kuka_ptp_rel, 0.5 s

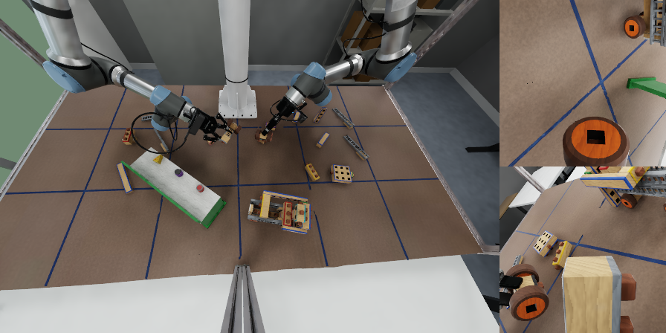R joints 31 -68 97 -20 107 62, 418 -52 207, 21 79 -57, 51 -59 -63, 44. L joints -29 -103 -114 -138 -95 -136, 411 129 220, 38 -59 -72, 70 -33 63, 31. Camera 857 1 809, -41 7 -91, 6 100 5

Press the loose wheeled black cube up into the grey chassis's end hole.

R: PTP_REL {A1 -1.63, A2 3.24, A3 -4.99, A4 5.32, A5 -2.05, A6 0.19}
R: GRIP(3.7)
L: PTP_REL {A1 -0.88, A2 2.47, A3 0.92, A4 -8.30, A5 -2.07, A6 -1.60}
L: GRIP(0.5)
